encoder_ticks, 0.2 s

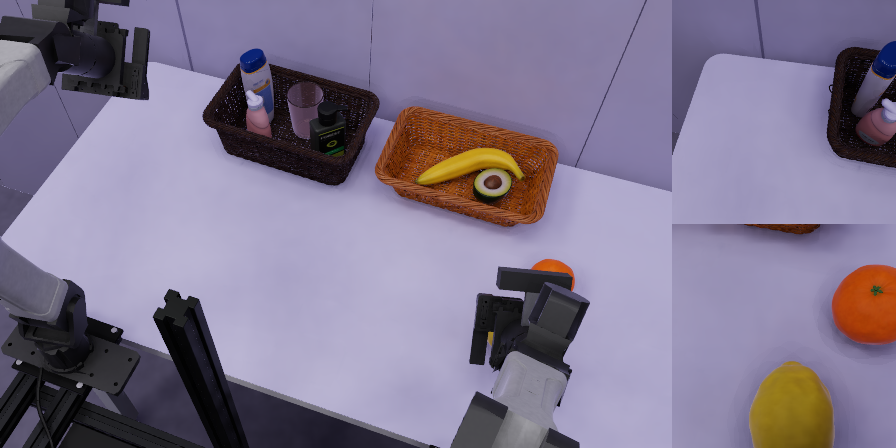R joints -9 59 13 -2 -17 -16, 231 -300 54, 68 19 -71, 25 -97 -2, 73. L joints 9 76 72 -41 0 0, 341 359 255, 69 12 -71, 17 -99 0, 72. Camera -271 -223 982, 55 21 -81, 35 -94 -1
1944,2717,2198,2026,1854,1863,73,2155,2915,2865,1581,2047,2048,72

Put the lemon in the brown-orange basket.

1970,2821,2199,2164,1885,1896,73,2155,2915,2865,1581,2047,2048,74
